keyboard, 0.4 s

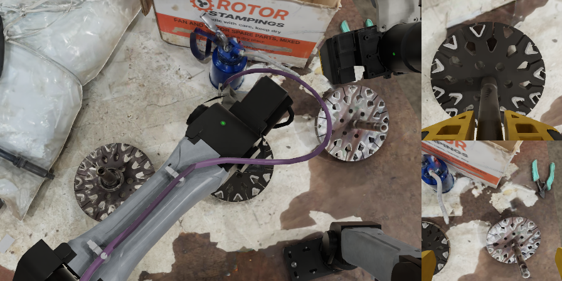R 222 498 284, -11 88 47, 97 -1 25, 93. L 43 671 178, 10 97 21, 99 -8 -10, 18. Camera 801, 0 96 29, 100 0 0

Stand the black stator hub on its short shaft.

L> d5 f1 w5 k2 j2 x4
